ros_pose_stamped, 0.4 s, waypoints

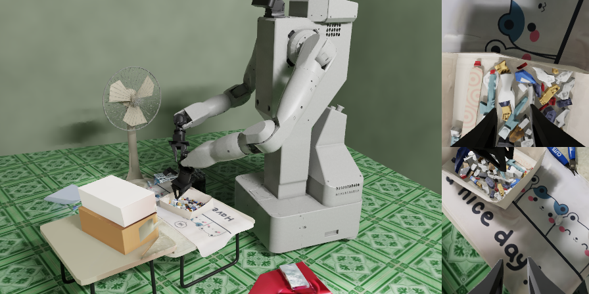R 495 -212 155, 22 58 -79, 93 -37 -1, 22. L 546 -22 52, 20 -25 -95, -76 -65 2, 31. Camera 958 1705 940, -32 -88 -34, -94 34 0
right_pose: {position: {x: 0.4951, y: -0.2121, z: 0.1554}, orientation: {x: -0.782, y: -0.531, z: -0.268, w: 0.187}}
right_gripper: {position: 0.0220}
left_pose: {position: {x: 0.5460, y: -0.0221, z: 0.0521}, orientation: {x: 0.897, y: -0.410, z: 0.145, w: 0.075}}
left_gripper: {position: 0.0315}

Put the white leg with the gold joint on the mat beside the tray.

right_pose: {position: {x: 0.4973, y: -0.2138, z: 0.1545}, orientation: {x: -0.777, y: -0.544, z: -0.257, w: 0.186}}
right_gripper: {position: 0.0226}
left_pose: {position: {x: 0.5590, y: -0.0240, z: 0.0523}, orientation: {x: 0.896, y: -0.409, z: 0.155, w: 0.075}}
left_gripper: {position: 0.0318}
